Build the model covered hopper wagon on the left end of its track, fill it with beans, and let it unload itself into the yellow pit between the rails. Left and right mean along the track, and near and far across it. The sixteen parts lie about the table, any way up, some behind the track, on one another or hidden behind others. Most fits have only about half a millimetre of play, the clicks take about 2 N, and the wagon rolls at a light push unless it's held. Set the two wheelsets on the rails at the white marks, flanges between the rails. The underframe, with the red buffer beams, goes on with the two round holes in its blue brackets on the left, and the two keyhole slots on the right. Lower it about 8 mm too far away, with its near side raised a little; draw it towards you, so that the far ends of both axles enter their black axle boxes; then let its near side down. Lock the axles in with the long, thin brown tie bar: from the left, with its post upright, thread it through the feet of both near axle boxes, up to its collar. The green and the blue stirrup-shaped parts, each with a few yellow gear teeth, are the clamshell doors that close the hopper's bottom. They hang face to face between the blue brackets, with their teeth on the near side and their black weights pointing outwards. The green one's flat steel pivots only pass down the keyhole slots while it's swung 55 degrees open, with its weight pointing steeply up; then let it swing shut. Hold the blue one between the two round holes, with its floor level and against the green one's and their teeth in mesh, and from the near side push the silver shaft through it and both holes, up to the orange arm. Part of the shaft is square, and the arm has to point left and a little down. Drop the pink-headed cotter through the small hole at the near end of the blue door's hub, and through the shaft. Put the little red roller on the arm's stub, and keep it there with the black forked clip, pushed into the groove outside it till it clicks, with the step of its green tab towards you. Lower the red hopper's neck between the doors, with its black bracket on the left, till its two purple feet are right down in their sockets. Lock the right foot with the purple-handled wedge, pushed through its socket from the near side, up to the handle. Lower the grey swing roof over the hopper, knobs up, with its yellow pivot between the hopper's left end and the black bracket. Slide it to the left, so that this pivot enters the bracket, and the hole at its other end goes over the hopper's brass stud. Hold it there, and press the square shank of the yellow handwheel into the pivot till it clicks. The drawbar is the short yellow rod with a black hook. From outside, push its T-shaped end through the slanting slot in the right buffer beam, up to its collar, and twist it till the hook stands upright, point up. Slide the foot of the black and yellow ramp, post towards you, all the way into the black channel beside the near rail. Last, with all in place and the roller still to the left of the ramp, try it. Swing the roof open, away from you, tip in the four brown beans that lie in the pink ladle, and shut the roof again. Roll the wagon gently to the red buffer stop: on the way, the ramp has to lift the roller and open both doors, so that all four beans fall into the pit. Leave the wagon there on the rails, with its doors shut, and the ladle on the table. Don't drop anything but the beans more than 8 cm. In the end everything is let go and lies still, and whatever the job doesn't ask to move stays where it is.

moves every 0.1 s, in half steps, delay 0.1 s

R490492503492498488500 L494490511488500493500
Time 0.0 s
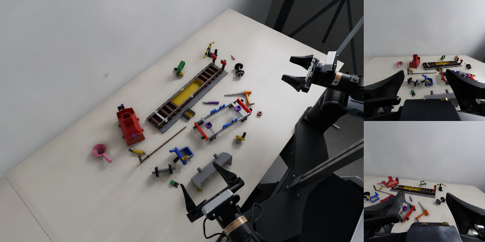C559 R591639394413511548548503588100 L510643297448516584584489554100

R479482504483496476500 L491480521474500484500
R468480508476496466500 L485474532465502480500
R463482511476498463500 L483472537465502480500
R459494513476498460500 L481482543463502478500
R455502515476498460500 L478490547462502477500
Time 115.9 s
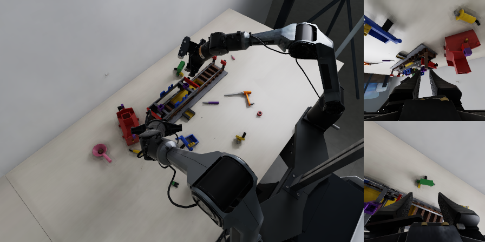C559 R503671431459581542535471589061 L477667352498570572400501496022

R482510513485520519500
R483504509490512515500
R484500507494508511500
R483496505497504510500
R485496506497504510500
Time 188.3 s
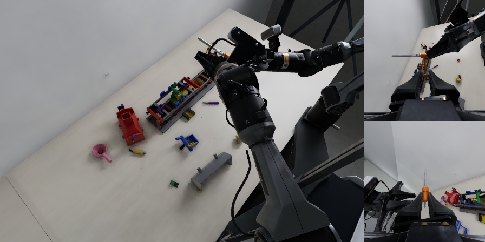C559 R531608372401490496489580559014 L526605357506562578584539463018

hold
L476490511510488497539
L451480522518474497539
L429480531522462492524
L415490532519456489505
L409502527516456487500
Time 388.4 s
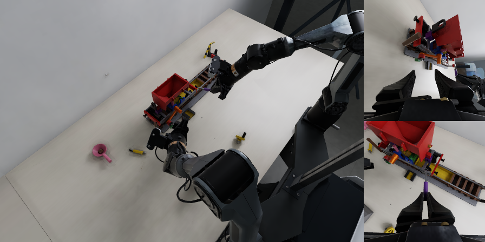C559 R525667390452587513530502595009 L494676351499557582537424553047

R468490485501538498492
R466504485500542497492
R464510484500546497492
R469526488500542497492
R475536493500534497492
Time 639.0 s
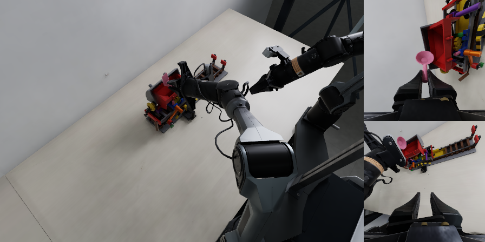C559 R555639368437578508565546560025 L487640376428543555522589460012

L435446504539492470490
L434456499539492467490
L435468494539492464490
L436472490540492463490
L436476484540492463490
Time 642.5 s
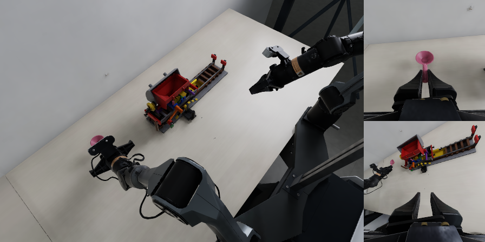C559 R555639368437578508565546560025 L429681331441557557571502570012

L495526483507494498490
L497518488506496499490
L497514490
L498512493
L498514493504498501490
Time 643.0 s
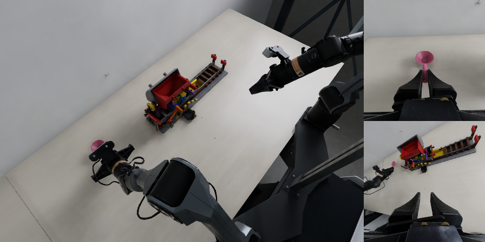C559 R555639368437578508565546560025 L429686330441557557570500572012

L498516493
L498516493
L498514493
L498508493
L498502493
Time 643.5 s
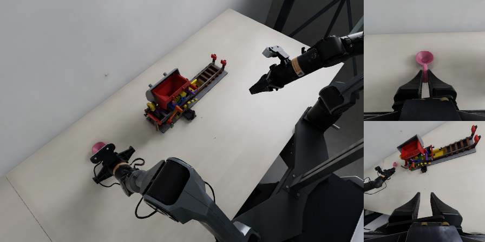C559 R555639368437578508565546560025 L429690329441558557570500572012

L499498494
L499498494
L499498494
L499498494
L498498496
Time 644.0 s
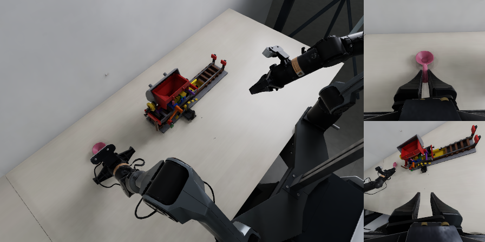C559 R555639368437578508565546560025 L429690329441557557569500572012

hold
hold
hold
hold
hold
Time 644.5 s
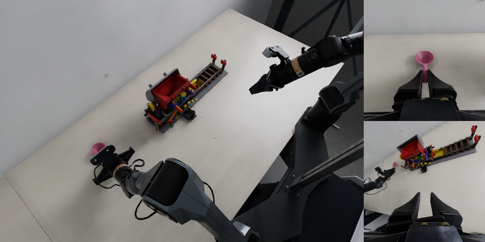C559 R555639368437578508565546560025 L429689329441556558569499572012

L500504500
L500506500
L500508500
L500510500
L500506500
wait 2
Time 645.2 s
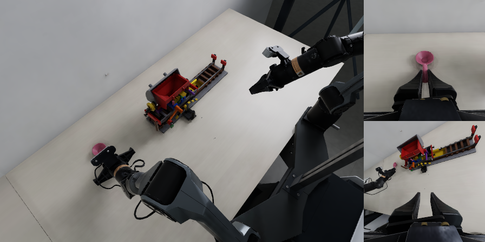C559 R555639368437578508565546560025 L429691329440556558569499572012

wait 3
L501502498500498497519
L501504498500498497519
L501504498500498497515
hold
hold
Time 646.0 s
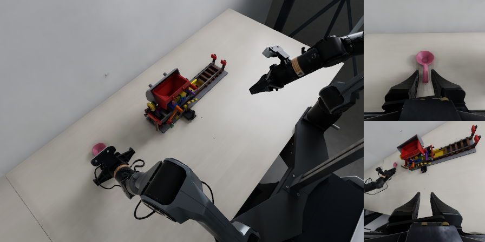C559 R555639368437578508565546560025 L429691328440556557569499573030

hold
hold
L507496498
L513492493500502500500
L521482483
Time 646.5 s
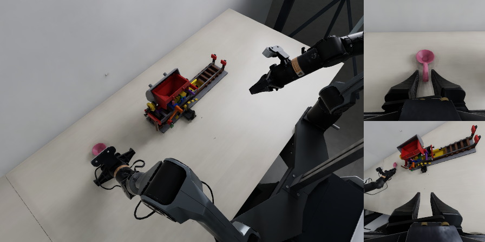C559 R555639368437578508565546560025 L430692328441558557569499573030

L525466479
L527454473
L528450471503502505500
L518460484503502505500
L507470495503502505500
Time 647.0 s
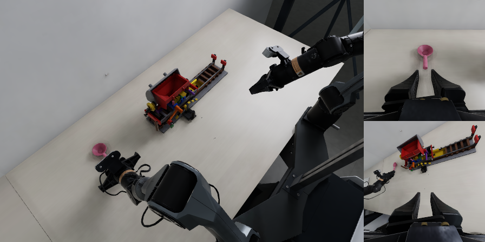C559 R555639368437578508565546560025 L436688321441559555568498574030

L499478504503502505500
L499480504503502505500
L499482504503504505500
L499484504503504505500
L498490503
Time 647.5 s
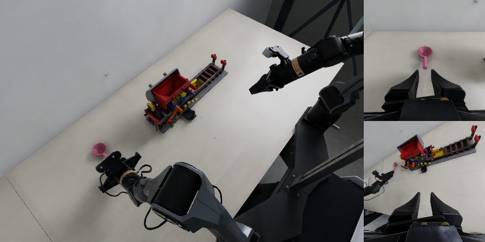C559 R555639368437578508565546560025 L436686322441557557569498573030

L499496502
hold
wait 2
L485482509490502512500
L473464517483506525500
L463454524471510530500
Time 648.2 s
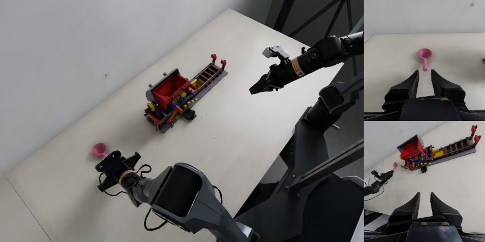C559 R555639368437578508565546560025 L435684322440556557569502572030

L458450530465512528500
L465466531458512520500
L472480529453512514500
L484492533451516507500
L493498535452518503500
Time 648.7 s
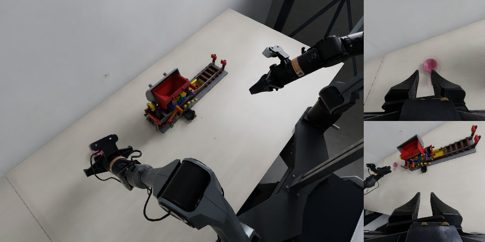C559 R555639368437578508565546560025 L427676328435560547574534558030

L502492542454524499500
L510488549457528499500
L521474557462530500500
L528462564466534501500
L538466564467536499500
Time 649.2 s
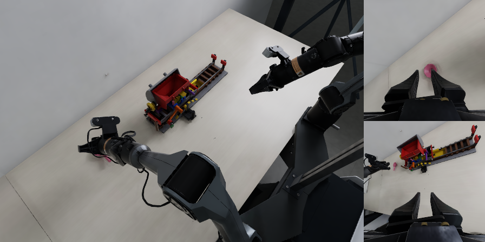C559 R555639368437578508565546560025 L427669337441570541581549532030

L545470562470540496500
L553480558471540492500
L560488556472542490500
L567496554473542489500
L571504552474544487500
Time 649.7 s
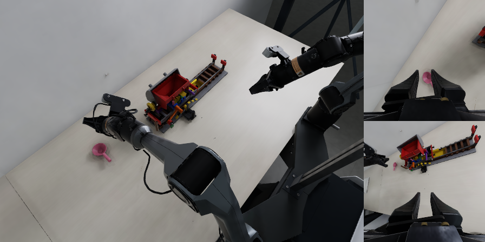C559 R555639368437578508565546560025 L435662349454578542586552498030

L577506548476546486500
L579504548478548485500
L585502545481548485500
L586502543481548485500
L584502536484546485500
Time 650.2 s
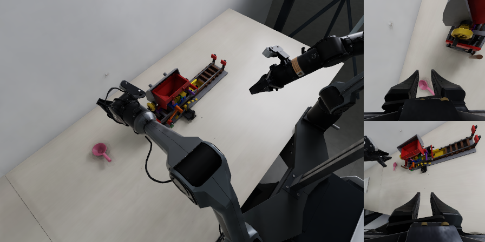C559 R555639368437578508565546560025 L447660356470585543584545469030

L577504528486542486500
L568506524489536488500
L549508516492524491500
L543510514493520489500
L540510511493518489500
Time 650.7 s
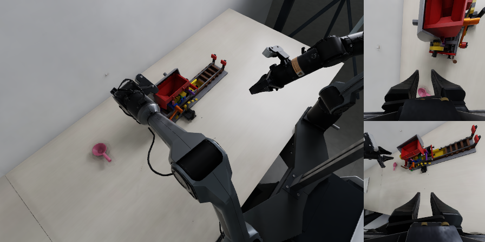C559 R555639368437578508565546560025 L457658360485590542576538447030

L540512511493518489500
L540512511495516491500
L540512511495516491500
L537510512495516491500
L537510512495516491500
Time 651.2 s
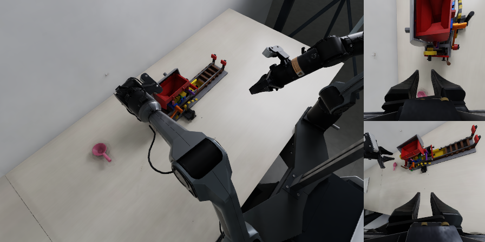C559 R555639368437578508565546560025 L462658361491591540572534439030

L534510509496514492500
L528510507496510492500
L522510507498506493500
L521510506498504493500
L518510507498504493500
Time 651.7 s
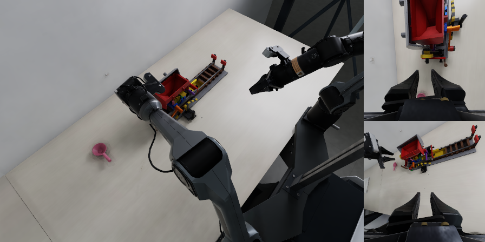C559 R555639368437578508565546560025 L463658361493591540570533436030

L518510507498504493500
L516508505499504494500
L510504503
L504502501
hold
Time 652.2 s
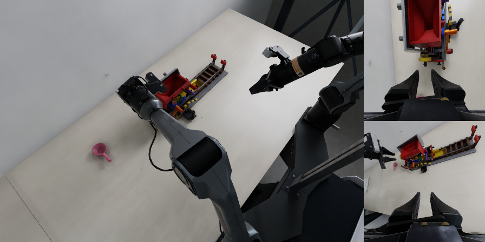C559 R555639368437578508565546560025 L466659362496592540570531435030

hold
hold
L499516507
L499532514
L499540520
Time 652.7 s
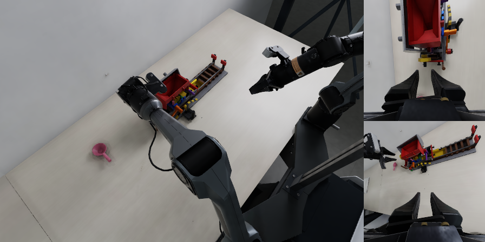C559 R555639368437578508565546560025 L466660362497592539569530435030

L495536522
L495528519
L494516513
L496512512
L496510512
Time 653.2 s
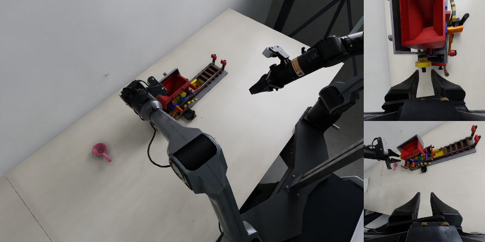C559 R555639368437578508565546560025 L466667365498592538570529434030

L497512513
L497514513
L496516512
L496512512
L495506509
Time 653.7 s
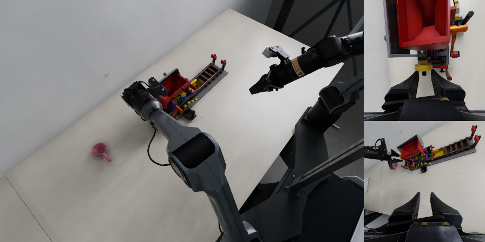C559 R555639368437578508565546560025 L466670367498592539570529434030

L495502506
L495498506
L495496506
L496496505
L496496505
L496496505
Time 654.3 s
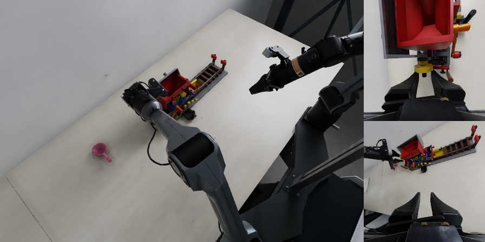C559 R555639368437578508565546560025 L466671367497592539570530435030

L498498503
hold
hold
L500500500502500501471
L500500500502500501471
